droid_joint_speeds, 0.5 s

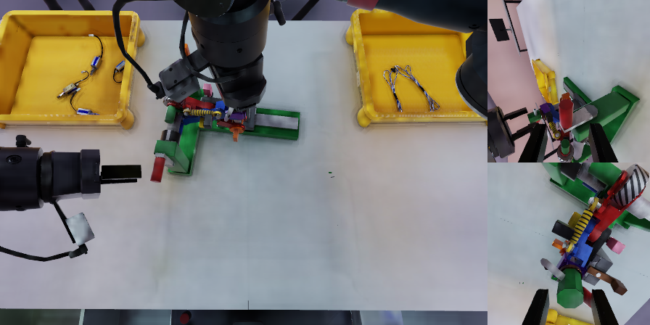R joints -100 -27 70 -74 -79 87 -132, 386 19 205, 0 -1 -100, 92 40 0, 40. L joints -4 71 -18 -107 132 46 -70, 252 188 166, 17 -86 -48, 6 49 -87, 39. Camera 143 3 602, 29 0 -96, 1 -100 0

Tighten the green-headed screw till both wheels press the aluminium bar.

[0.00, 0.00, 0.00, 0.00, 0.00, 0.00, 0.00, 1.00, 0.00, 0.00, 0.00, 0.00, 0.00, 0.00, 0.00, 0.14]
